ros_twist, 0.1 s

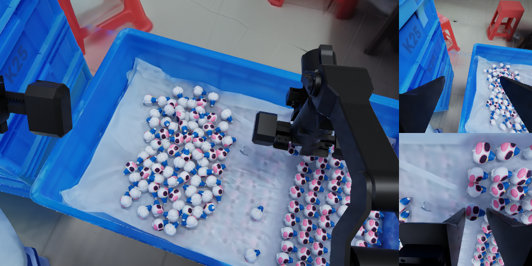R 427 -194 35, -2 1 -100, -3 -100 0, 31. L 358 233 282, 75 1 -66, 1 -100 1, 86. Camera 161 -42 670, 39 7 -92, 17 -99 0

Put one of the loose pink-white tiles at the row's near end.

right_twist: {linear: {x: 0.001, y: -0.001, z: -0.018}, angular: {x: 0.00, y: 0.00, z: 0.00}}
right_gripper: {position: 0.028}
left_twist: {linear: {x: 0.000, y: 0.000, z: 0.000}, angular: {x: 0.00, y: 0.00, z: 0.00}}
left_gripper: {position: 0.086}
